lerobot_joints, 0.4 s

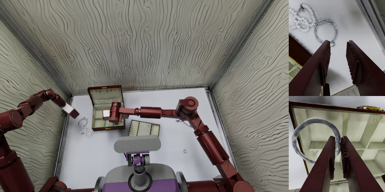R joints 35 112 -2 -61 -93 -78 79, 454 167 97, 10 18 -98, -9 98 17, 7. L joints 104 -77 -75 -85 -4 -45 60, 501 459 121, 0 0 -100, 61 79 0, 20. Camera 52 -20 1142, 48 -2 -87, -6 -100 -1
{"right_j1.pos": 35.1, "right_j2.pos": 111.6, "right_j3.pos": -1.7, "right_j4.pos": -61.5, "right_j5.pos": -92.6, "right_j6.pos": -77.7, "right_j7.pos": 78.7, "right_grip.pos": 7, "left_j1.pos": 104.5, "left_j2.pos": -77.2, "left_j3.pos": -75.5, "left_j4.pos": -85.1, "left_j5.pos": -4.0, "left_j6.pos": -44.9, "left_j7.pos": 59.8, "left_grip.pos": 21}

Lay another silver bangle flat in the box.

{"right_j1.pos": 33.3, "right_j2.pos": 113.5, "right_j3.pos": 0.4, "right_j4.pos": -58.2, "right_j5.pos": -93.7, "right_j6.pos": -79.1, "right_j7.pos": 80.3, "right_grip.pos": 0, "left_j1.pos": 104.5, "left_j2.pos": -77.2, "left_j3.pos": -75.5, "left_j4.pos": -85.1, "left_j5.pos": -4.0, "left_j6.pos": -44.9, "left_j7.pos": 59.8, "left_grip.pos": 21}
